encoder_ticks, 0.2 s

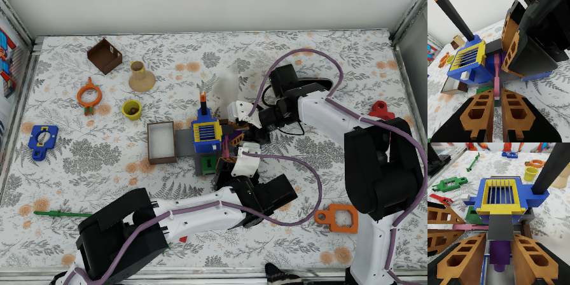R joints 17 123 84 -37 -53 -72, 379 -48 69, -9 81 -58, 99 11 -1, 35. L joints -66 124 83 -32 -60 -47, 310 -32 67, 83 23 -50, 5 -93 -36, 6. Camera 5 -2 845, 42 0 -91, -1 -100 -1
2243,3444,3009,1628,1447,1230,35,1293,3461,2991,1682,1370,1517,6

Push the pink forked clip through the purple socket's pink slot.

2221,3437,3011,1596,1468,1204,34,1299,3466,2997,1675,1365,1511,0
